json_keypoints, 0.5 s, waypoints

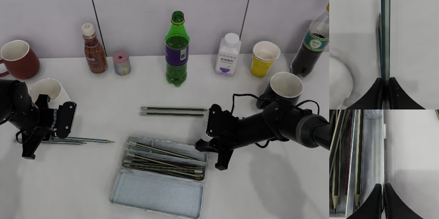R 342 -80 33, 12 65 -75, 98 -19 0, 2. L 355 284 66, 16 -1 -99, -98 10 -16, 6. Camera 5 1 713, 55 1 -84, 0 -100 -1
{"right": {"points": [327.0, -158.6, 122.8, 331.1, -78.4, 32.9, 352.6, -82.5, 32.8]}, "left": {"points": [335.2, 284.4, 184.0, 342.3, 285.0, 63.5, 367.6, 282.5, 67.7]}}

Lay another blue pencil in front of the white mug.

{"right": {"points": [327.1, -158.4, 122.9, 331.9, -78.5, 33.0, 352.0, -82.4, 32.9]}, "left": {"points": [328.8, 357.0, 165.2, 343.4, 357.7, 45.6, 363.5, 356.8, 49.9]}}
